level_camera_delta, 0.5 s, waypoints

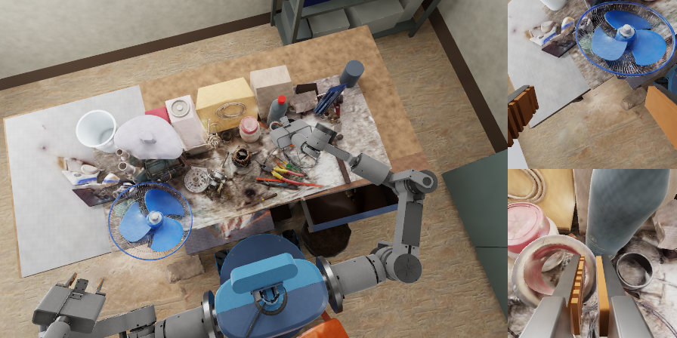R 108 1165 471, -27 74 61, 92 0 40, 7. L -480 929 -102, -13 83 54, 92 30 -25, 68. Camera 1348, 0 97 24, 100 0 0

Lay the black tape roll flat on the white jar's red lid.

R433513534499499500493 L500500500
